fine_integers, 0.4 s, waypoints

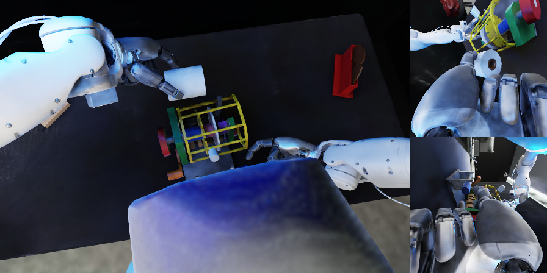R 278 -108 63, -31 93 -18, -70 -9 70, 41, tips -51 -69 203, -48 -122 203, -26 -75 100, -5 -78 94, 13 -85 83. L 436 68 260, -42 -50 -76, 87 3 -50, 59, tips -51 63 199, -51 135 200, -25 76 99, -4 78 94, 15 84 84. Camera 175 37 814, 25 -3 -97, -13 -99 0
27828,-10818,6270,-11493,18936,17943,4105,-5060,-6910,20253,-4843,-12227,20265,-2565,-7542,10006,-468,-7803,9375,1338,-8476,8328,43600,6781,26042,-19006,-22528,10854,5949,-5080,6280,19902,-5128,13544,20009,-2456,7643,9918,-431,7848,9411,1482,8406,8395

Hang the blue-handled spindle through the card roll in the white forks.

26801,-7483,5613,-11377,19106,17893,3693,-5062,-6908,20254,-4844,-12230,20265,-2565,-7543,10006,-468,-7804,9375,1338,-8477,8328,43602,6795,26030,-19016,-22524,10834,1537,-5080,6253,19898,-5113,13510,20011,-2455,7642,9919,-432,7851,9408,1482,8406,8395
